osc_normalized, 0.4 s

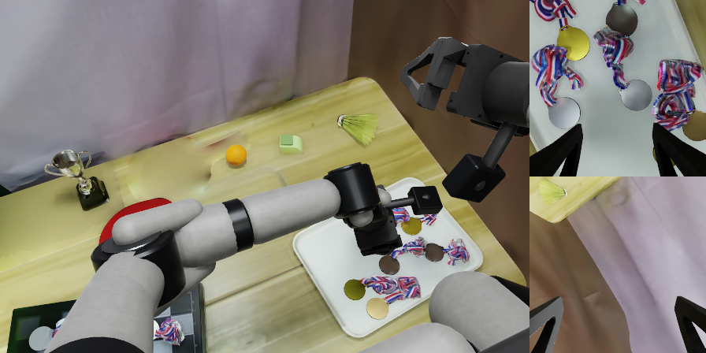R 277 -256 449, 79 3 -61, 30 85 43, 89. L 259 -261 83, -14 -37 -92, -95 31 2, 57. Camera 19 72 825, 50 -22 -84, -40 -92 0

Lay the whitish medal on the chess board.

[0.000, 0.000, 0.000, 0.000, 0.000, 0.000, -0.98, -0.012, -0.291, -0.183, -0.076, 0.015, -0.212, -0.29]
